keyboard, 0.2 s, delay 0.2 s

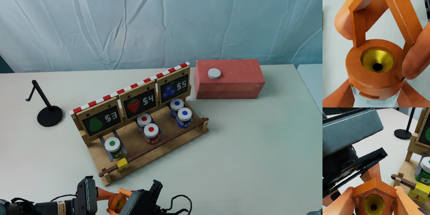R -103 587 158, -79 37 48, 51 -4 86, 44. L -113 652 164, 84 49 24, 22 9 -97, 46. Camera 746, 0 80 60, 100 0 0

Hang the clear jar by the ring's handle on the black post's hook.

R> d1 z10 L> d1 r1 w1 x45
